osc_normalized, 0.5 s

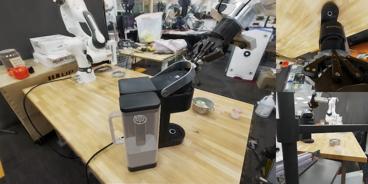R 511 120 357, 31 54 -78, -88 47 -3, 0. Camera 259 589 527, 69 -53 -50, -62 -78 -3

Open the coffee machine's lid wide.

[-0.005, -0.005, -0.008, 0.006, -0.003, -0.002, 1.00]
